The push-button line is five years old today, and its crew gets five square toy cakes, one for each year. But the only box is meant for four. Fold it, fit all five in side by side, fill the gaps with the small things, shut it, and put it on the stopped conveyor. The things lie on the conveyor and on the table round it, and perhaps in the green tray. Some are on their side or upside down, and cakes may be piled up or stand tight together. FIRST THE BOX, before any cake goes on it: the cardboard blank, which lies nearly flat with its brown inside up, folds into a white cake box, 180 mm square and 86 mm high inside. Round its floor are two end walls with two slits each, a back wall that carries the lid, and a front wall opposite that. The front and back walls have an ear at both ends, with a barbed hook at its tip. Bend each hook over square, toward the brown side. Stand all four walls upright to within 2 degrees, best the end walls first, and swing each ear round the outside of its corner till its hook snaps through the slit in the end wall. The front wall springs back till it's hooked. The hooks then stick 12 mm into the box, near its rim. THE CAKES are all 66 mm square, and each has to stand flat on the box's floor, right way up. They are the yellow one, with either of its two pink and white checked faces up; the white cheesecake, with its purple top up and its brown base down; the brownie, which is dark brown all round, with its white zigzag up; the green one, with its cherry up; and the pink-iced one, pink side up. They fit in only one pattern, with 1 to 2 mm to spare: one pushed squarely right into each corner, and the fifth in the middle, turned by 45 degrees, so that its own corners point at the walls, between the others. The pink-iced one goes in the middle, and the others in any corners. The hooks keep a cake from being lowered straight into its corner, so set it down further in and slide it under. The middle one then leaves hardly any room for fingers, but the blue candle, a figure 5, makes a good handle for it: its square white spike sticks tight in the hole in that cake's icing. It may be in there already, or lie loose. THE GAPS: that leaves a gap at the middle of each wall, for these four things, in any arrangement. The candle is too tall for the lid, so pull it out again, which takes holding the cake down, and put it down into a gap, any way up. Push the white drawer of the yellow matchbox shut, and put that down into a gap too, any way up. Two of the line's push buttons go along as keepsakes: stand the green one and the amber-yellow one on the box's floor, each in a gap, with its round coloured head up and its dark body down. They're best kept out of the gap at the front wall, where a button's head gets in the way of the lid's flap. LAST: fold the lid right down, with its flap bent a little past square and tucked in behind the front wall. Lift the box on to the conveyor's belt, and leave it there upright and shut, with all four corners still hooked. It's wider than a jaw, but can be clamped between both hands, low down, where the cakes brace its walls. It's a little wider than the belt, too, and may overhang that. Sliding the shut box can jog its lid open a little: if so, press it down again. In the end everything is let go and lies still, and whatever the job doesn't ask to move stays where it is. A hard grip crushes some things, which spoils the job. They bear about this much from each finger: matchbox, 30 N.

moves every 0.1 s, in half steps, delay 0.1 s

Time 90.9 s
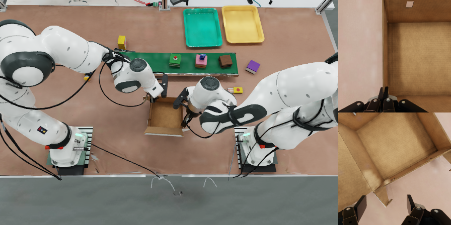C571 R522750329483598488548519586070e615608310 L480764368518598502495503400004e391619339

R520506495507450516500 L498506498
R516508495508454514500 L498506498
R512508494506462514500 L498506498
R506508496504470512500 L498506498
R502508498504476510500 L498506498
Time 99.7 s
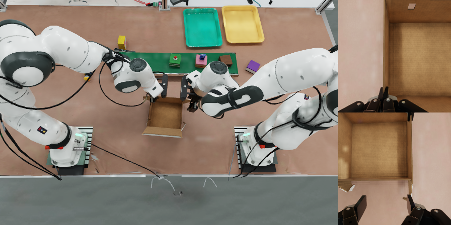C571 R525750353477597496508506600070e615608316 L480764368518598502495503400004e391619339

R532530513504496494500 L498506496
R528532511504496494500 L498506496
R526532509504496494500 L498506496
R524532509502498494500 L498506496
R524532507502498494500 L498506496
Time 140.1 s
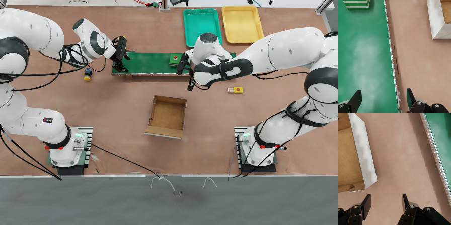C571 R529746380491599488535515593055e608610326 L436751416547588498491502400076e372614338

R523490539484518493511 L472504555494496486500
R525494541482520493511 L474504559494496486500
R530496547480524491510 L470500571495496484500
R519502541484520493500 L476500553494496486500
R519504543482522491510 L474502555494496486500
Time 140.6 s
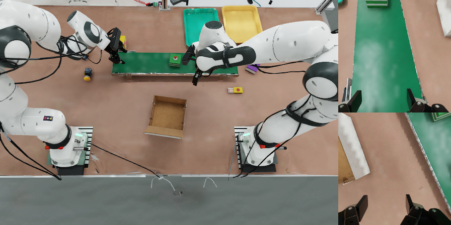C571 R538743387494598480545520587066e609610328 L431752429553585498492502400076e369618347

R521506543480524489510 L474504559494496486500
R526506549478528487510 L470502569494498486500
R516506545484522489500 L476502551494498488500
R520508549484522489511 L474504555494498488500
R526508551484524485510 L472506559494500490500
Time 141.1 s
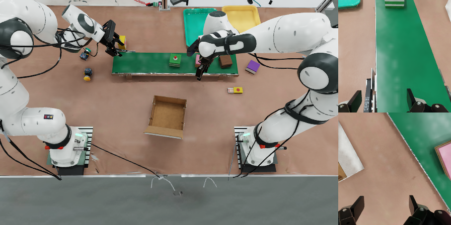C571 R544742393496596471556526579078e609612334 L426753442559581498494502400076e365623355

R534508555483528483509 L468506571494500488500
R526510549486520486500 L474504551494500490500
R530512553487520484500 L474508555494500490500
R534512555485522481500 L474510559494500488500
R542512561485524477500 L472508571496502488500
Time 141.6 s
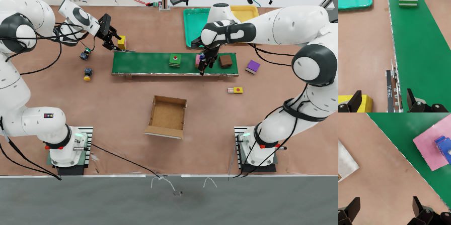C571 R550742399498593463568529568087e608614340 L421755454564577497495501400076e362630364

R534512553489518482500 L478506553496502490500
R536514555489518480500 L476510557496502490500
R540514557487520478500 L476512561494502488500
R548514562485522475500 L472512571494502488500
R538516555489516480500 L478508553496500490500
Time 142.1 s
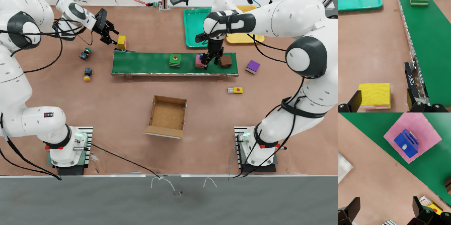C571 R557741406500589455578528556087e607617347 L415757467568573497494501400076e358638371

R546518564487520476500 L489504530496500492500
R556518570483524469500 L500498506496502496500
R548518564485520471500 L506490494
R554520572485522471500 L508484490
R559524578483524467500 L506484488
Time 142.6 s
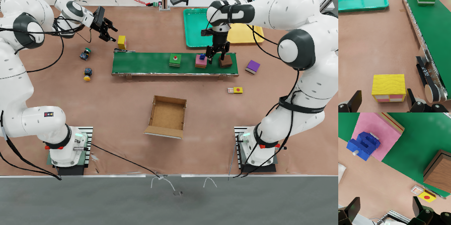C571 R566741414503584446587524543087e607623357 L413759473571571497495501400076e356644376

R552522568487520470500 L504488488
R554526572485520469500 L502490490
R554528568485520469500 L500492492
R552528566487518468500 L500492494
R540528553491512474500 L498494494
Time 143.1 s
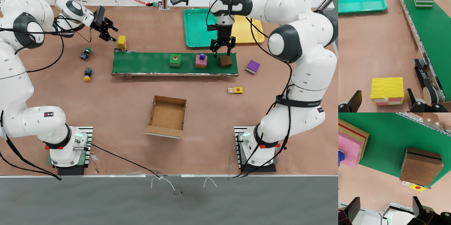C571 R575742423506577437594516529087e606631367 L414758472571570495493500400076e356644376

R534528549493510476500 L496496494
R531526543493510476500 L496500494
R533524541495510478500 L496502492
R531524539495508478500 L498502492
R531524535497506480500 L498502494
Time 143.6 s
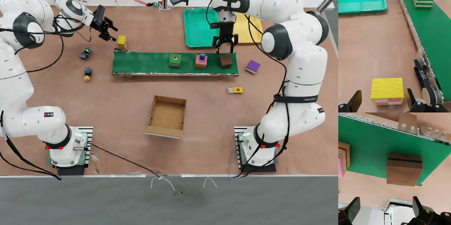C571 R579743428508574433597510522087e605639374 L414758471571571495493500400076e356643375

R529524533497506480500
R527524531497506480500
R527522529497506480500
R525522527497504482500
R521522525499502484500
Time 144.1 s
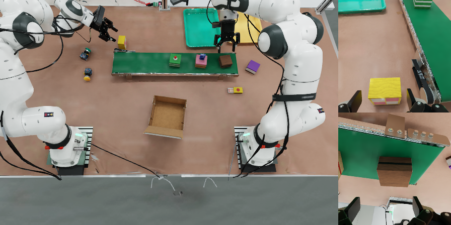C571 R582744431509571431598506519087e605643377 L414758471570571495493499400076e356643375

R517522521498502486500
R515520517500500486500
R514518514500500486500
R514518512500500486500
R514518512500500488500
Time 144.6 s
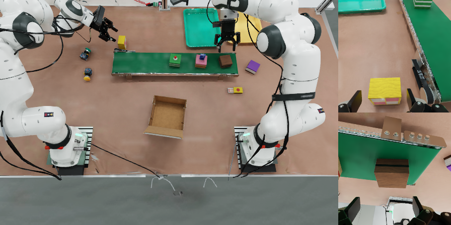C571 R583744432510571430598504518087e605645378 L414758471570571495493499400076e356643375

R510518510500500490500
R506514508500500492500
R502508504
hold
R500496500
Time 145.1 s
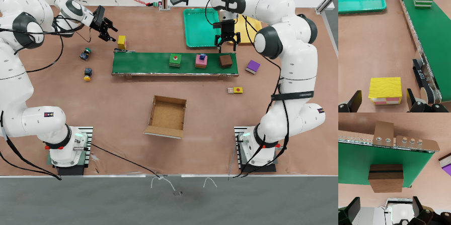C571 R584747434513570430598499518087e604648380 L413758471570571495494500400076e356643375

R500494500
R502494498
R502496498
R502498496
R500498496
R500498496
R500498496
R500498496
R500512490 L506510502500500500505
R503524484 L512522500500500500505
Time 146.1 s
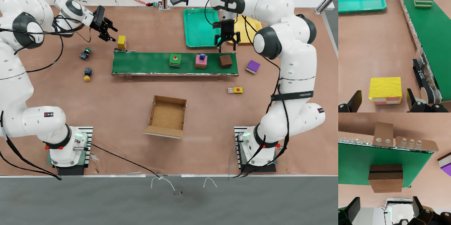C571 R584747434513570430598499518087e604648380 L413758471570571495494500400076e357643375

R503538480 L516532501500500500505
R501548478 L520540503
R501552478 L520544505
R501550478 L520546507
R499538484 L516536511
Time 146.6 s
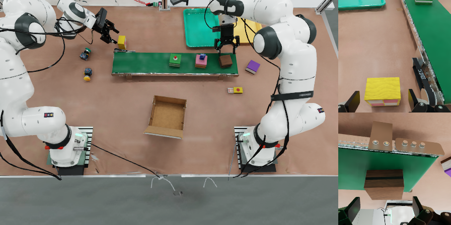C571 R585754431513570430598499517087e604648380 L416763470569572495494499400081e358644376

R498534486 L516532513
R496532488 L516526515
R496532488 L515524517502500494500
R496528490 L515524517502500494500
R496522492 L517526517502500494500
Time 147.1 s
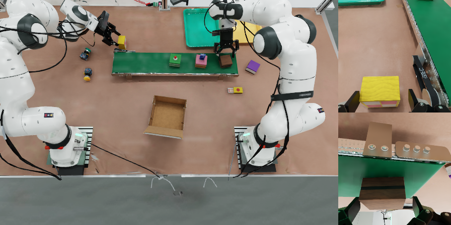C571 R586758428513570430598498517087e603648380 L417766469569572495494498400081e358646377

R494514496 L517526519504500494500
R494512498 L519526519504500494500
R494510500 L519526519504502494500
R494510500 L517520519504502494500
R496508498 L513516520504502494500
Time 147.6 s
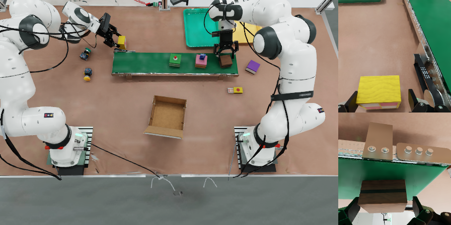C571 R585759428513570430598499518087e603648380 L418769469569573495495498400081e358648378

R500504498 L511512520504502494500
L509510520504502494500
L509508518504502494500
L509510518504502494500
L510508514502502494500
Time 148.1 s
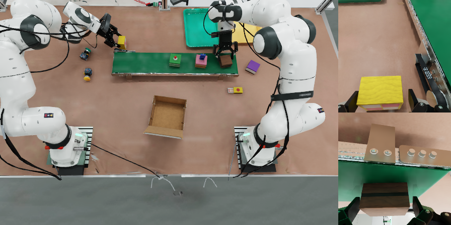C571 R585760428514571430598499518087e603648380 L419770470569572495494499400081e359649379

L508506510
L506502506
L504496502
L502492498
L500492496
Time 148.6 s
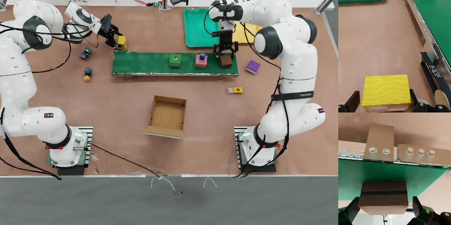C571 R585760428513571430598499518087e604648380 L420772472570571495494500400081e358652380

L500494496
L498496496
L496496496
L496496496
L496496496
L496496496
L496496496
R500502500500500502465 L496496496500500500471
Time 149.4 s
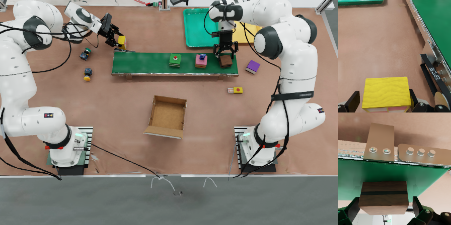C571 R585760428513571430598499518087e604648380 L420771472571571495494499400081e358652380

R500502500500500502465 L496496496500500500471
R500502500500500502467 L496498496500500500471
R500500500500500502484 L496498496500500500485
R500500500498500502485 L498498496500500500485
R500500500498500502485 L498498496500500500485
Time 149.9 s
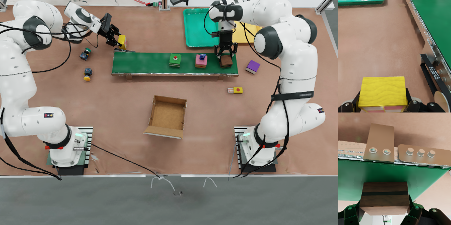C571 R585760428513571431598499518067e604648380 L420771472571570495494499400067e358652380

R500500500498500502485 L498498496
L500498496
hold
hold
hold
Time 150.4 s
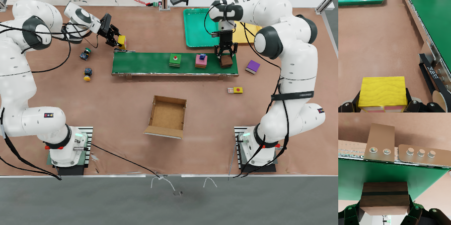C571 R585760428513571430598500518067e604647380 L420771471571570495494499400067e358651380

R498470500 L500468500
R496438500 L498436500
R494424500504496510490 L506412492504500506490
R490420502507490520490 L513400482506500512490
R490430498509488524490 L517408475503500516490
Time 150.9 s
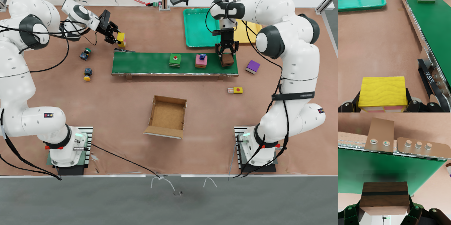C571 R585753429511572431598504520067e606644378 L420761472570571497492503400067e359645376

R490448488509488528490 L527416465505500524490
R490468486509488530490 L533426463507500530490
R489480484509488530490 L533430461509500536490
R486486486507494524490 L523454471507500532490
R484488485509492526490 L523456469509500536490
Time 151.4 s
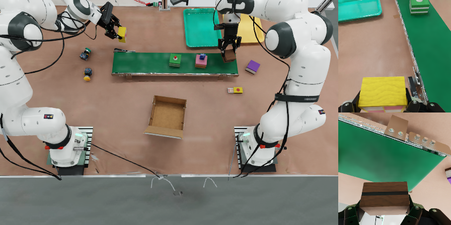C571 R585747429506576435593519530067e609637373 L427744465562579499490507401067e365631365

R480486487511490532490 L523458469513500540490
R482486487511490530490 L523464475513500538490
R482484487513488534490 L535462467517502543490
R482482487517484539490 L543462461518502547490
R480484487519480543490 L550464458520504553490
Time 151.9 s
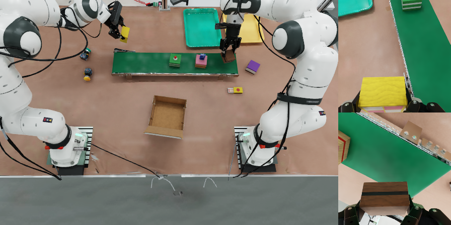C571 R584747428497580441585534541067e613631369 L433737457542591503484511402067e372623354

R482484485520480545490 L558464454522504553490
R483484483522480545490 L560468456524506553490
R483484483522480545490 L559472460524506551490
R482486485524478545490 L559478462524506551490
R482486485525478543490 L559484462522506553490
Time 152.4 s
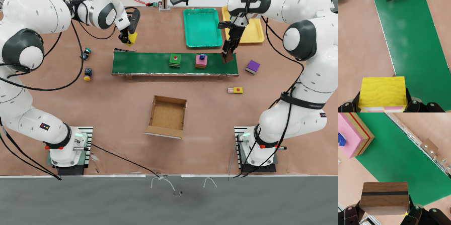C571 R582746427482584449564549559067e617625362 L444732445511599512473514405067e380619344

R482486487527478543490 L559488464520506553490
R482488487527478541490 L565488470520506553490
R484488489529478541490 L569494478522508553490
R484488489529478541490 L575504485522508553490
R484488489531480539490 L580522491522508553490
